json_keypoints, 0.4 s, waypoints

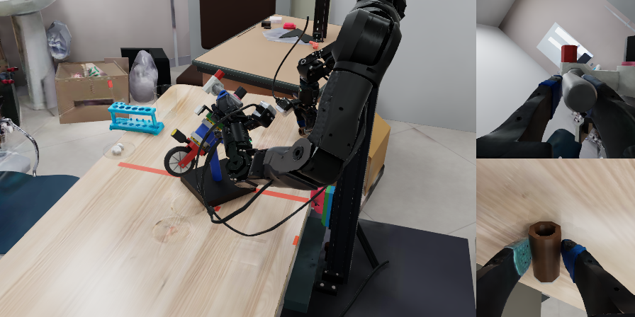R 172 -311 16, 0 0 -100, 69 -72 0, 25. L 299 44 275, 48 -77 42, -29 -59 -75, 15. Camera -55 1004 776, 27 -79 -55, -95 -32 0
{"right": {"points": [171.9, -310.0, 136.2, 156.3, -294.4, 16.1, 187.3, -326.7, 16.2]}, "left": {"points": [241.5, 136.8, 224.9, 293.7, 33.8, 262.0, 303.8, 54.3, 288.2]}}

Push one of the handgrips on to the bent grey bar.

{"right": {"points": [174.9, -304.5, 163.5, 171.1, -296.4, 43.4, 185.4, -310.4, 43.7]}, "left": {"points": [241.1, 136.7, 224.3, 295.5, 38.3, 267.4, 301.3, 50.1, 282.5]}}
